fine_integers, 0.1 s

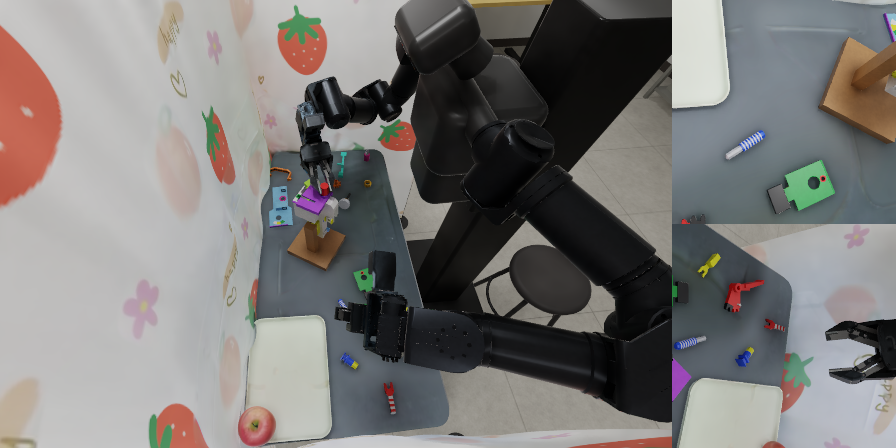R 299 8 297, -17 85 -50, 98 20 1, 22. L 259 349 255, 20 -40 -89, -96 11 -26, 59. Camera 323 575 956, -5 -56 -83, -100 10 0
29913,795,29677,-13849,-17092,-8100,2199,25945,34919,25537,19088,-22489,6758,5898

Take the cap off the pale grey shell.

29257,1268,29672,-13842,-17089,-8097,0,25954,34931,25529,19091,-22489,6758,5770
